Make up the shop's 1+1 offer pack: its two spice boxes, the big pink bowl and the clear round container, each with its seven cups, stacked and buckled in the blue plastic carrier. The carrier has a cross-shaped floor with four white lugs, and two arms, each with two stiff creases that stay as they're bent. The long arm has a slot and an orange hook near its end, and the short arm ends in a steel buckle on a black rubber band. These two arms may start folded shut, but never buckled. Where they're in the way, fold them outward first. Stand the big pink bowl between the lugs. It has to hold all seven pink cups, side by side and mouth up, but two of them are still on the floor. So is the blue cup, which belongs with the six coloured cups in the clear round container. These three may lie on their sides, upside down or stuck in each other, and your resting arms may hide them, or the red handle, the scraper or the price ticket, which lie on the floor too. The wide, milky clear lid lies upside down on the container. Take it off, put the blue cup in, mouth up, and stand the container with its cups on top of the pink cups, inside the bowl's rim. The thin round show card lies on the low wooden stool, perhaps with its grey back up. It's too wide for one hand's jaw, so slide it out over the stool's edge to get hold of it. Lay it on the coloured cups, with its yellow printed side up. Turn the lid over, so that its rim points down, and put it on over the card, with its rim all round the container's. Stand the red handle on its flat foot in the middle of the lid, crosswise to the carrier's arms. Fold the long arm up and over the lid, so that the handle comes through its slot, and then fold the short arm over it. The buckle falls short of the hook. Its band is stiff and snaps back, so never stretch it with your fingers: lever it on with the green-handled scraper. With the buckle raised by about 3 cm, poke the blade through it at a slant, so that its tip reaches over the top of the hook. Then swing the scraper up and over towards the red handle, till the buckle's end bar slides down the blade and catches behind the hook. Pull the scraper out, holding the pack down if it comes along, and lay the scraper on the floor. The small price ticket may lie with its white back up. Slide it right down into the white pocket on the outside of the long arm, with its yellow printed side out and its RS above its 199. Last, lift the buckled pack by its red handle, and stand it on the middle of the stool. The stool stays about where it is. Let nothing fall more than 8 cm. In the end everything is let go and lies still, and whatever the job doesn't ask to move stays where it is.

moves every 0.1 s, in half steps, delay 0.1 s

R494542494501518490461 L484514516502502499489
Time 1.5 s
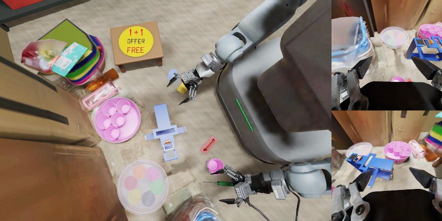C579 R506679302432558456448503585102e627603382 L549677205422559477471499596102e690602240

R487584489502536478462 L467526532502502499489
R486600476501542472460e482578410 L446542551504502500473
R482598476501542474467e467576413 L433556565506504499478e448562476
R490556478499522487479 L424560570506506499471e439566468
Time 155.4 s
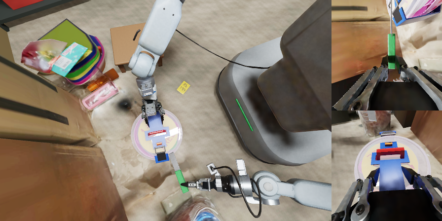C579 R488697269515571431402501480064e519593384 L514674208405530494531594486018e668615204

R488502502 L402472497460538522490
R492502502 L422490488469526518490
R492502502 L444508486476518511490
R492502502 L473512497489510504490
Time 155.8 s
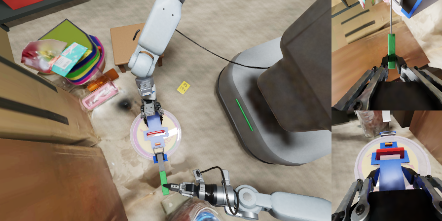C579 R487697269514571430402501481064e519593384 L497669208402517510511589456018e654619195

R494502501 L490504499
R495502503 L498498505
R497502502 L498496505
R497502502 L498496505
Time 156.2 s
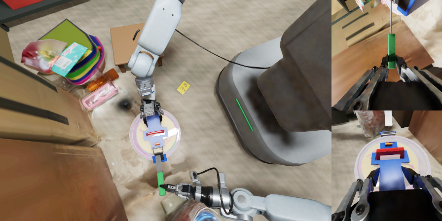C579 R486697269514571430402501482064e519593384 L495670207402517512509588453018e651620193

L498496505
L497496504
L499496503
hold
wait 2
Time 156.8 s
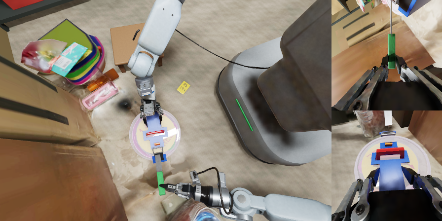C579 R486697269513571430402501482064e519593384 L495670207402516513509588453018e651620194

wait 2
L501508511
L504514523
L505526525504500500490
L503534517507500501490
L499538514515498503490
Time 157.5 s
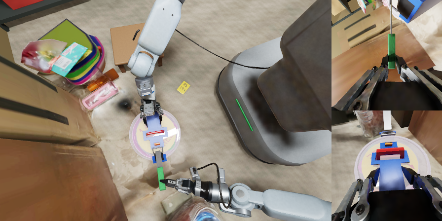C579 R486697269513571430402501482064e519593384 L495672212402515513507589455018e650622196

L495534516523498503490
L498540513523500501490
L499542507520500503490
L497538511512500500490
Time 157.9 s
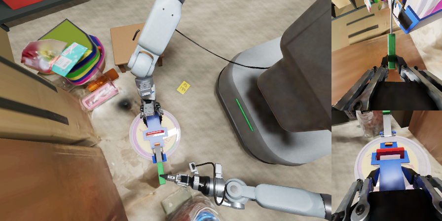C579 R486697269513571430402501482064e519593384 L494678215402509515504595470018e647625201

L496534521508500498490
L494514526499500498490
L494504531489500497490
L494484526476500498490
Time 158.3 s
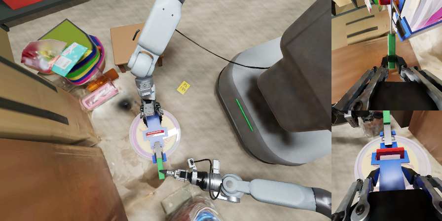C579 R486697269513571430402501482064e519593384 L493683220402510515505596471018e645628204

L497472523468500495490
L499468519464500493490
L500468521464500493490
L501470522464500493490
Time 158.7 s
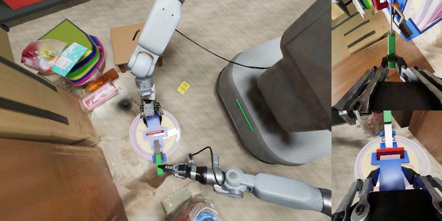C579 R486697269513571430402501482064e519593384 L492678224402517512509586450018e647626202

L501470522464500493490
L499470523466500492490
L498472524467500493490
L494472526465500494490
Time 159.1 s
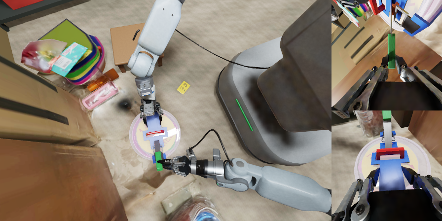C579 R486697269513571430402501482064e519593384 L492672229403525506513569429018e647625200

L493472529464500493490
L494476531464500493490
L493478532465500494490
L493482533465500494490
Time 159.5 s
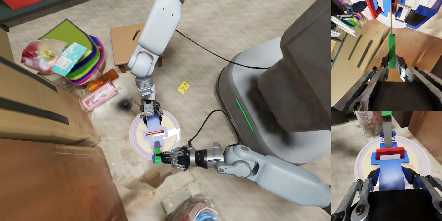C579 R486697269513571430402501482064e519593384 L491667236405530499516546413018e644626200

L492482534465500494490
L491486537467500493490
L491488537465500494490
L492490539465500494490
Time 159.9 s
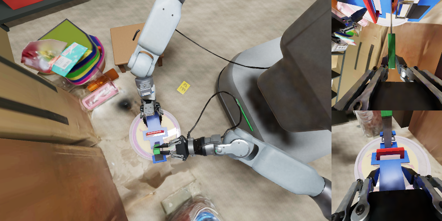C579 R486697269513571430402501482064e519593384 L489664243406533490517521404018e637630204

L492496539467500493490
L492500534469500494490e441508501
L493504532474500494490e436504488
L492502530475502496490
